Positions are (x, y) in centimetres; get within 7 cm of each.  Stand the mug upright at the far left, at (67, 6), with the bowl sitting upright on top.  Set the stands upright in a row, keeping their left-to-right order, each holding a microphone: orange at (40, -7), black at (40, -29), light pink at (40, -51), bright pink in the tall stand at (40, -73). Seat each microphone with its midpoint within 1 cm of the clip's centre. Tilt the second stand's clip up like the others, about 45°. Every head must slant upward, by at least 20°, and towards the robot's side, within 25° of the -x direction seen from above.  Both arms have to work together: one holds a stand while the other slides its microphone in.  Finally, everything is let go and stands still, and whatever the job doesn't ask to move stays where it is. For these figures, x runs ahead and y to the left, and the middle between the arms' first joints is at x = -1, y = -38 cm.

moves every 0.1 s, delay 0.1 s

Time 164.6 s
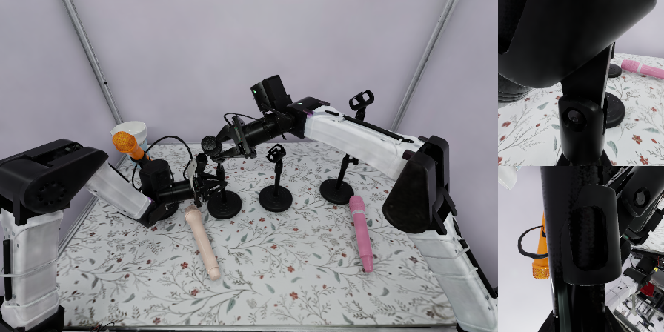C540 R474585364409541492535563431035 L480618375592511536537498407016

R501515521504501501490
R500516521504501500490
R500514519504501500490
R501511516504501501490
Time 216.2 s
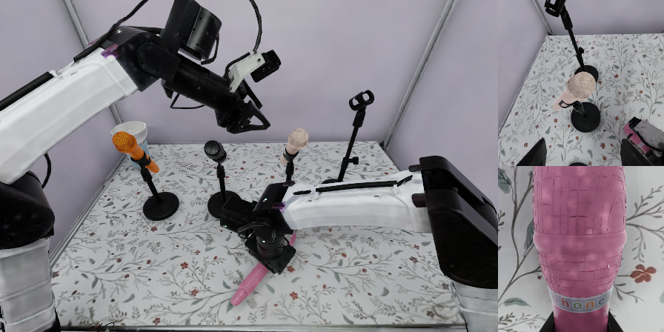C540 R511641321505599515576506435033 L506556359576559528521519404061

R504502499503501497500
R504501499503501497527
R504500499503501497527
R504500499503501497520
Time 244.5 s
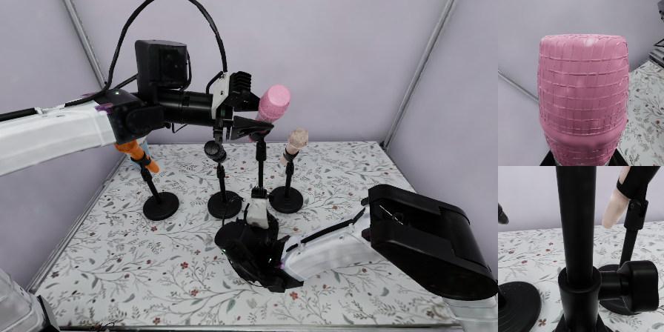C540 R507621354516512598599498484016 L510549345598517503491562422034

L499527522497495505490
L499527521497495505490
L499525519497496505490
L500517512499497503490
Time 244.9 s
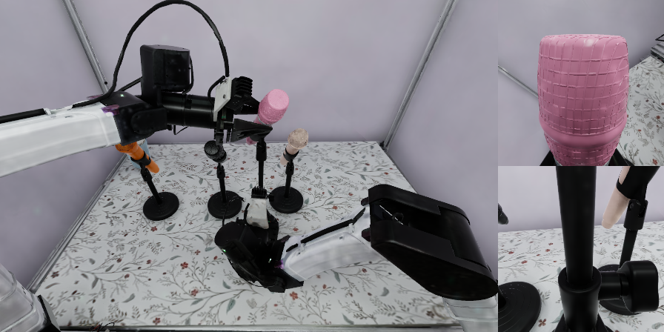C540 R507621354516512598599499484016 L509553348598520505492561421034

L501506503
L501506502
L501506502
L501505502
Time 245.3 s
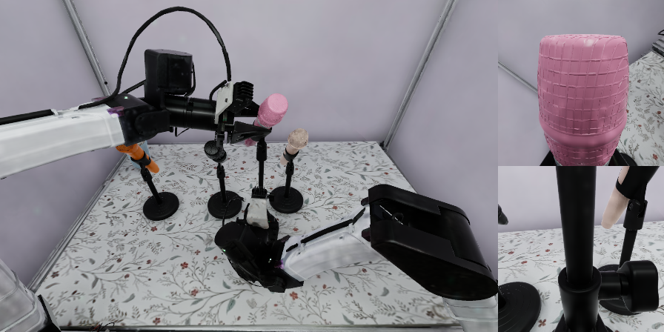C540 R507621354516512598599499484016 L509554350598520506492561421034

L501505502
L501505502
L501505502
L501505502
L501505502
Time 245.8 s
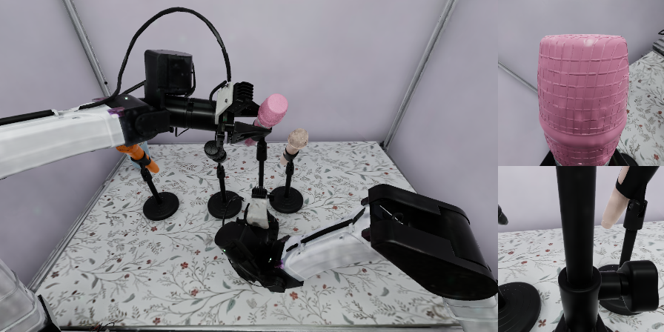C540 R507621354516512598599499484016 L509554350598520506492561421034

L501505502
L501505502
L500505502
L500504502
L500504501
L500504501
L500504501
L500502501499500501527
L500500500500500500527
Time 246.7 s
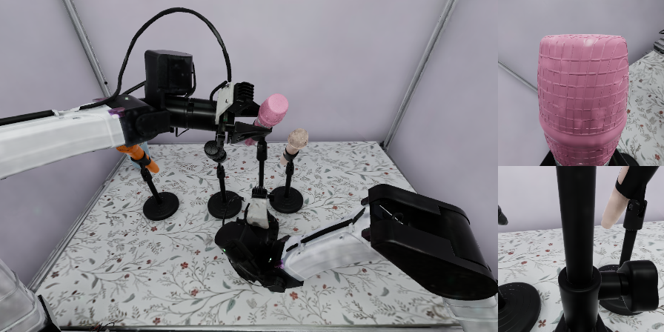C540 R507621354516512598599499484016 L509555350598520507493562422035

L500500500500500500526
L499485492503504496500
L491466484506507492500
L484463480506509492500
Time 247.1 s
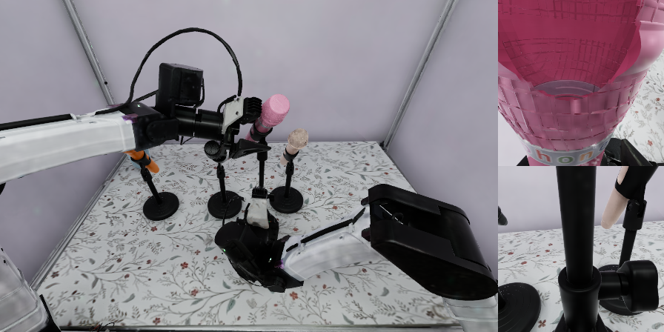C540 R507621354516512598599499484016 L510564354595528512493557418060

L474461479506509492500
L464459477506509492500
R501493500499501499490 L461455476505508493500
R502485499499501498490 L461452475505507493500
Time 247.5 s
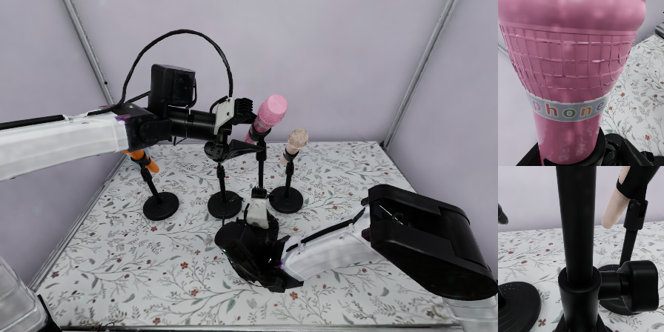C540 R507621354516512598599499484016 L502566356595530513494555416061

R501471499498500497490 L468442469506509491500
R501457499498500496490 L471437464507510490500
R500458500499500497490 L479440465508511490500
R502446500 L481440467509511489500
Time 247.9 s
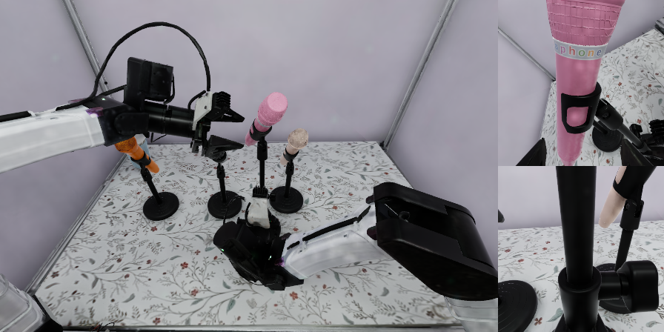C540 R508621353517514598598495483016 L494563356594532515496552415061

R504435500503501503490 L483441468510511489500
R516428497505503504490 L485440470510510489500
R526424495507505506490 L486438470512510488500
R524432495508505507490 L491439469512511488500
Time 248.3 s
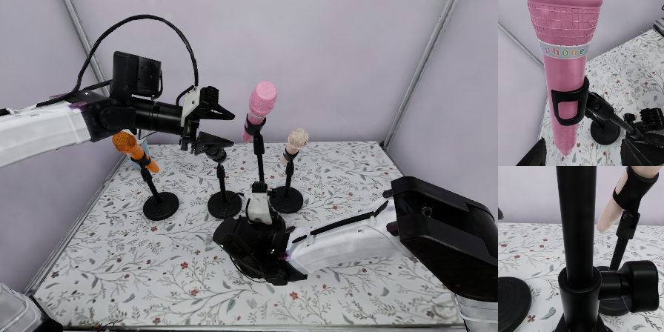C540 R511614352517516597598490485016 L489561355593533516497550414061

R523442496508506506490 L494439469513511487500
R530450497507508505490 L496442470512511488500
R542452495507509503490 L496442471513511488500
R552447494508511504490 L496443471513511488500
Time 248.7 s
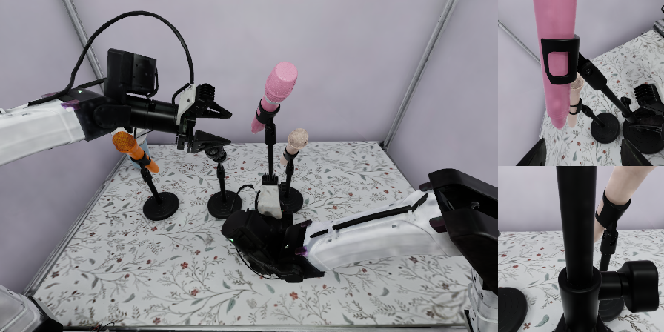C540 R517610350517517597598490484016 L489560354593533516497550414061

R557443498509512506490 L496442472513511488500
R556443501510514508490 L497445473512511488500
R552449502510514507490 L498455478510509490500
R551458508510515505490 L500475484506508493500
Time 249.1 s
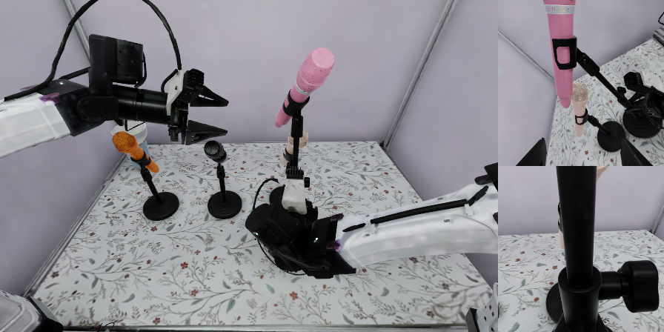C540 R529604350522517596598492479016 L488550350596525514497557418061

R551464513510515504490 L502495493501505497500
R549467517510515505490 L503506499498503500500
R547464523510513505490 L503510503497501501500
R542461526510510506490 L502511504497500502500
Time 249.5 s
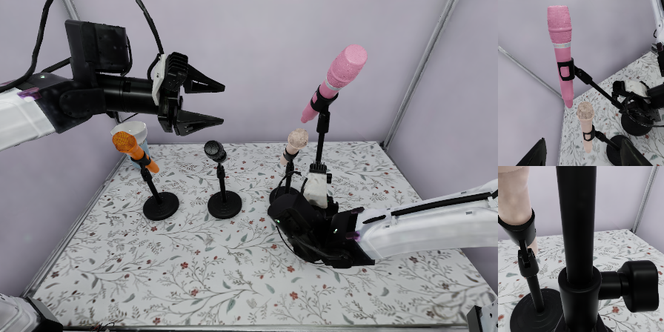C540 R543605354532516593595492469016 L487543346598519510496563422061

R538460527510507506490 L502511505497499502500
R535461529509504506490 L502510505497499502500
R533463529509502506490 L501508504498499502500
R532463529509501506490 L500506502
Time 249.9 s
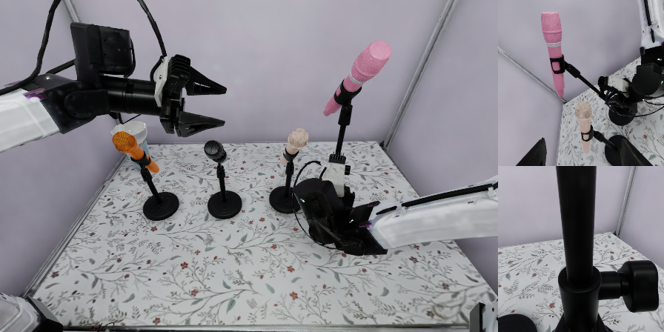C540 R557605362540515590592492461016 L488544347598519509495561421061

R521462521510500506490 L499504501
R521463521510499506490 L499503501
R522465522511499506490 L499503501
R529467525510499505490 L499502501
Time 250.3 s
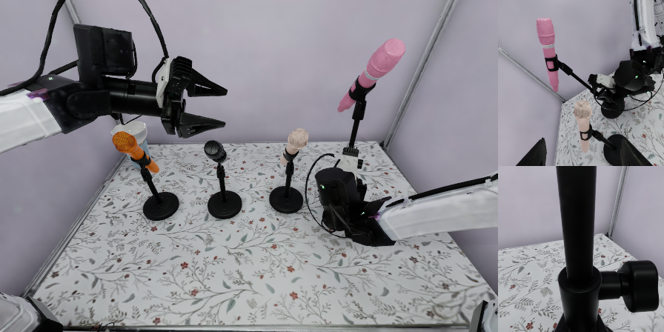C540 R567606369543516589590491458016 L488545347598520509494561421061

R535467528511501505490
R536468529511501505490
R524467525512499504490
R520472522513499504490
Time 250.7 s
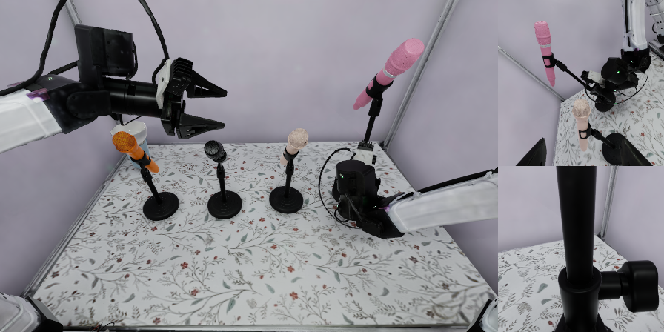C540 R580607375547517587588493454016 L488546347597521509494560420061

R519477521513499503490
R514489517513499503490
R509496514513499503490
R502498510513498502490
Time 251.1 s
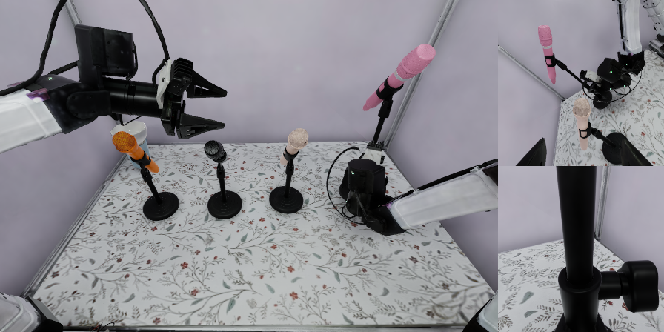C540 R587612379549517586587494452016 L488546347597521509494560420061

R496493509513497502490
R494483509514497503490
R493479509513498503490
R494483507511498501490
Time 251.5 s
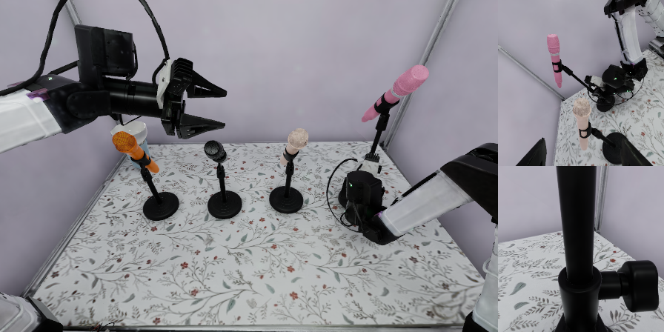C540 R588620380548516586587495452016 L488546347597521509494560420061

R495486506509498500490
R497486506508498500490
R497488505506498499490
R496491504504498498490
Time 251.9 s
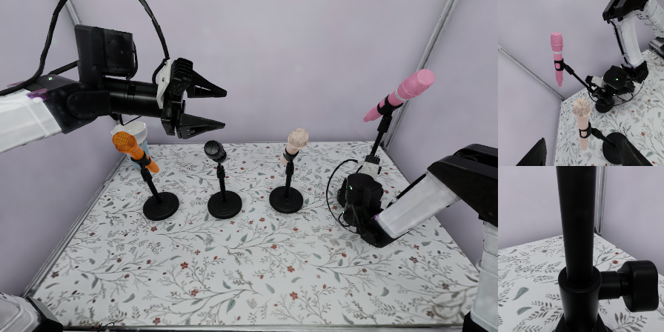C540 R588621380548514586587499451016 L488546347597521509494560420061

R495492504504498498490
R496495504503498498490
R497498504502498498490
R497498504501498498490
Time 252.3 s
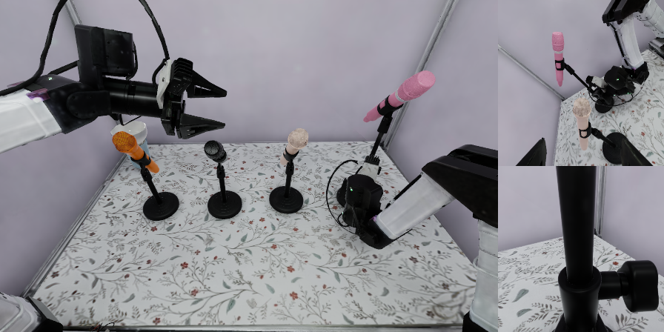C540 R588621380549512587587499451016 L488546347597521509494560420061

R497497503
R497497503
R497498503500497499540
R497498503500498499540
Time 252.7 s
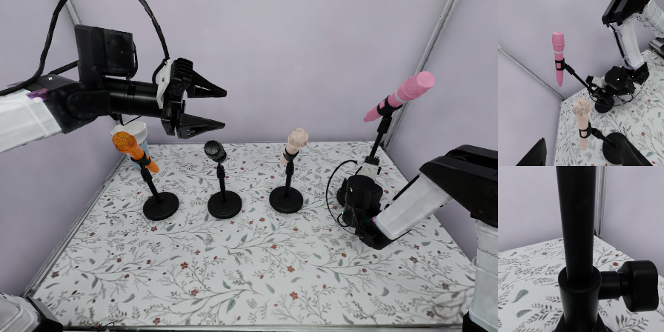C540 R588621381549511587587499451021 L488546347597521509494560420061

R496497503500497499539
R496497503500497498507
R497497503
R498496502
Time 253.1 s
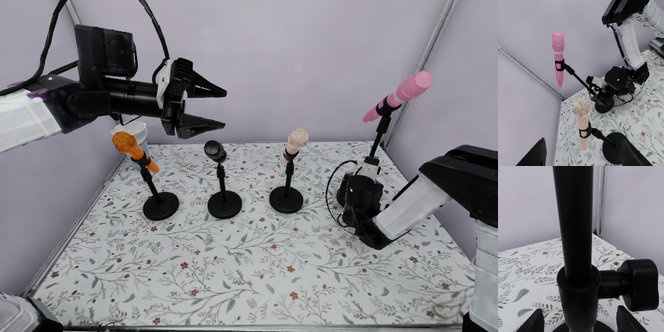C540 R588621381548511587588499452060 L488546347597521509494560420061

R498497502
R499498501
R500498501
hold
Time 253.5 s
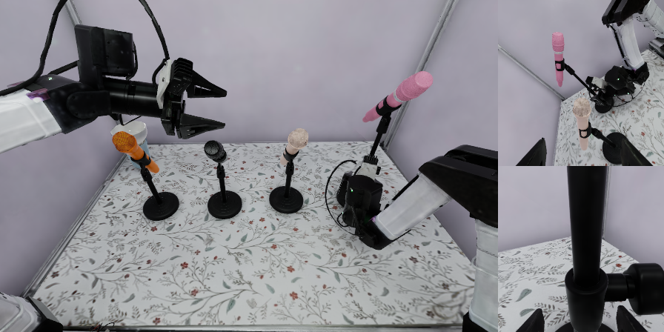C540 R587621381547511588588498453060 L488546347597521509494560420061

hold
hold
R498498492501502501500
R496498483501503501500
R492498474500504501500
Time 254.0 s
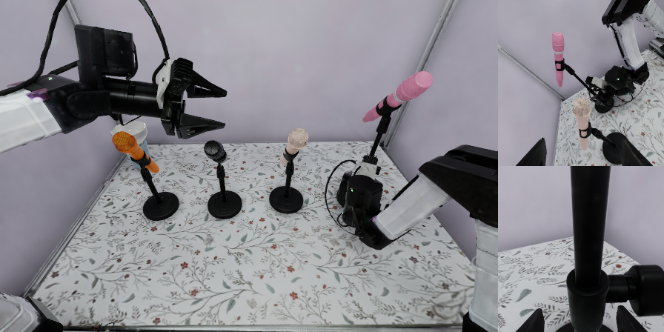C540 R587621381547511588588497453060 L488546347597521509494560420061

R488497466500506500500
R484493465501507500500
R486492468501508500500
R491495473500509499500
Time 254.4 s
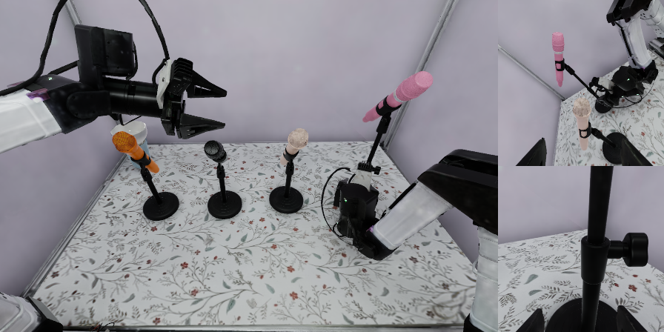C540 R580621373547511588588495453060 L488546347597521509494560420061

R495497477500508499500
R496496481500507499500
R495495484501506500500
R495493486501505500500
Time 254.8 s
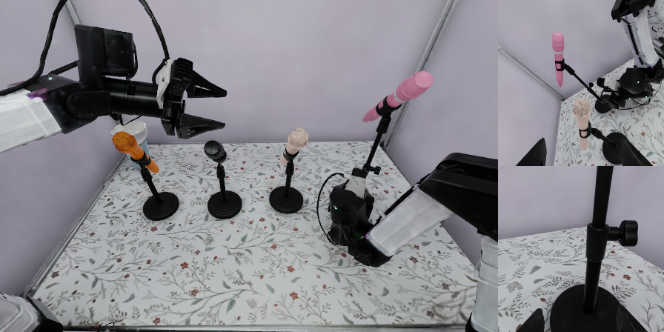C540 R577622368550511586587492451060 L488546347597521509494560420061

R497492489502505501500
R496490491503504502500
R495489493503503502500
R493488493504503502500
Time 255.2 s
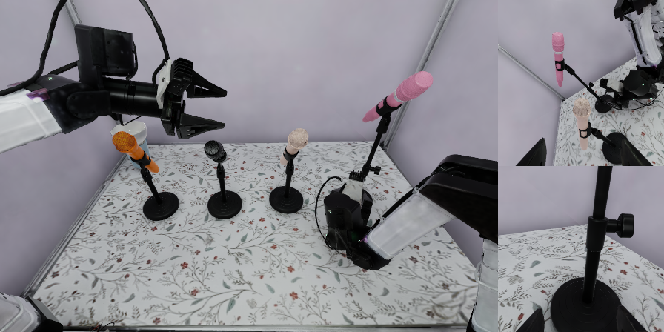C540 R575623365551511585586490450060 L488546347597521509494560420061

R493488494504503502500
R496488496504503503500
R498488497503503503500
R500489497503503502500
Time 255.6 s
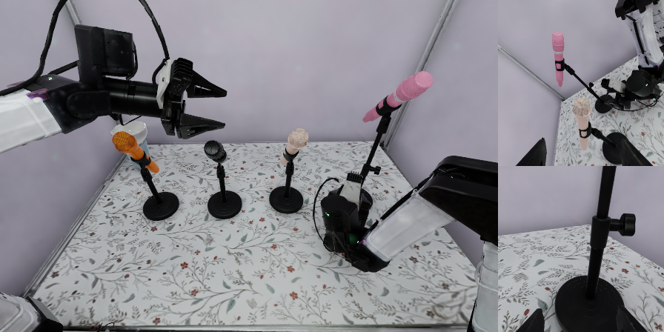C540 R574622364550511586586490451060 L488546347597521509494560420061

R500489498503503502500
R500489498503503502500
R499490498503503502500
R499492498502502502500
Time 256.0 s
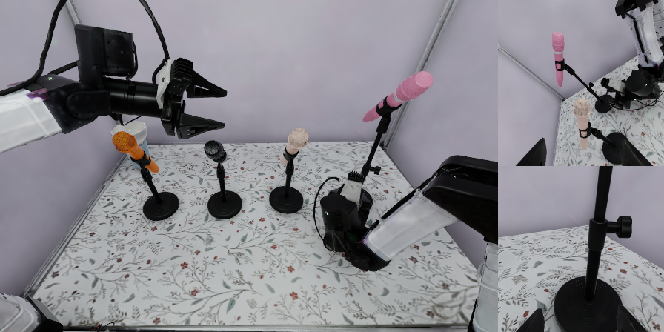C540 R574621364551510585586492449060 L488546347597521509494560420061

R500497499
hold
R501502500
hold
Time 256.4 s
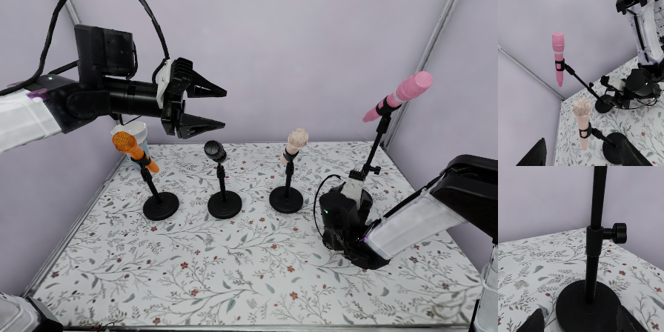C540 R574619364552510585585494448060 L488546347597521509494560420061

hold
hold
hold
hold
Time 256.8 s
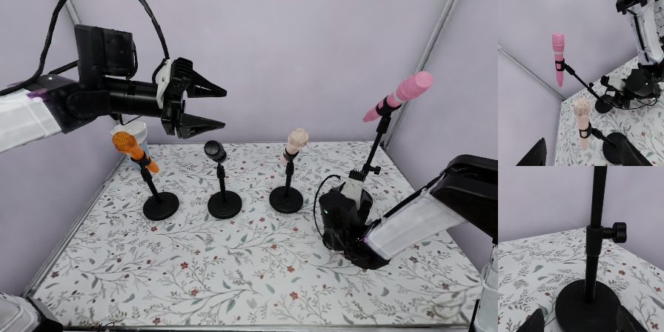C540 R574619364553510585585493448060 L488546347597521509494560421061

hold
hold
hold
hold
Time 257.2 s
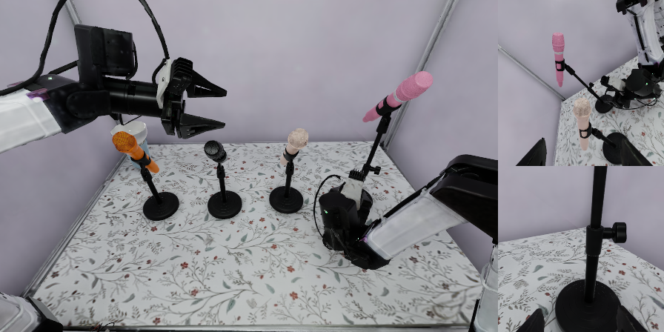C540 R574619364553510585585493448060 L488546347597521509495560421061

hold
hold
hold
hold
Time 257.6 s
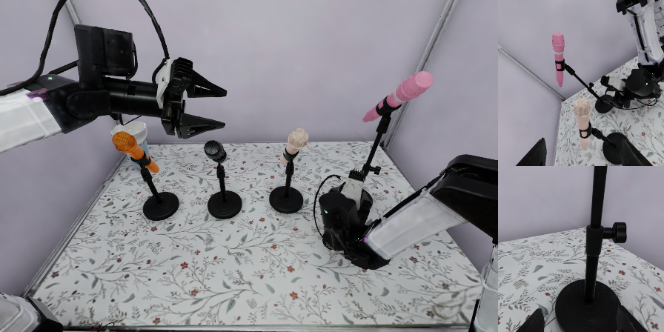C540 R574619364553510585585493448060 L488546347597521509495560421061

done
